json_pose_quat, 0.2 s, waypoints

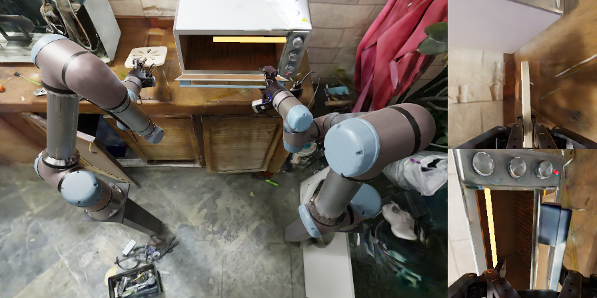R 475 -136 226, 84 37 -40, -43 -1 -90, 74. L 622 398 102, 91 3 -40, -40 -1 -91, 12. Camera -221 -18 1122, 39 2 -92, 4 -100 0
{"right": {"position": [0.475, -0.136, 0.226], "rotation": [0.479, -0.662, 0.513, -0.262], "gripper": 0.074}, "left": {"position": [0.622, 0.398, 0.102], "rotation": [0.393, -0.601, 0.583, -0.379], "gripper": 0.012}}

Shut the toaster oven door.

{"right": {"position": [0.491, -0.136, 0.242], "rotation": [0.480, -0.661, 0.513, -0.264], "gripper": 0.073}, "left": {"position": [0.640, 0.399, 0.092], "rotation": [0.402, -0.595, 0.578, -0.387], "gripper": 0.000}}
